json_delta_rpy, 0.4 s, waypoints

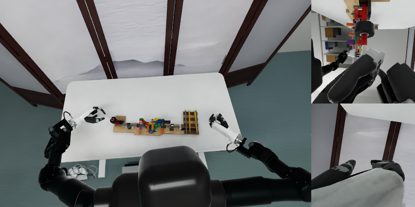R 391 -347 219, 94 -18 -29, 13 97 -18, 26, tips -18 139 186, -14 181 189, -25 143 149, -46 148 144, -68 151 138. L 454 286 153, -10 -98 -17, 99 -10 0, 23, tips 44 120 189, 45 183 194, 49 130 149, 69 135 140, 89 138 130. Camera -7 12 1143, 47 -3 -88, -7 -100 0

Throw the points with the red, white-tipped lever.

{"right": {"position": {"x": 0.0, "y": -0.1, "z": 0.0}, "grip": 0.29, "thumb": {"thumb_x": 0.0, "thumb_y": 0.1, "thumb_z": -0.1}, "index": {"index_x": 0.0, "index_y": -0.4, "index_z": 0.0}, "middle": {"middle_x": 0.0, "middle_y": 0.0, "middle_z": -0.1}}, "left": {"position": {"x": 1.9, "y": -2.5, "z": -1.2}, "rotation": {"roll": 0.3, "pitch": -0.2, "yaw": 0.1}, "grip": 0.30, "thumb": {"thumb_x": 0.0, "thumb_y": 0.3, "thumb_z": 0.0}, "index": {"index_x": 0.1, "index_y": -0.6, "index_z": 0.0}}}
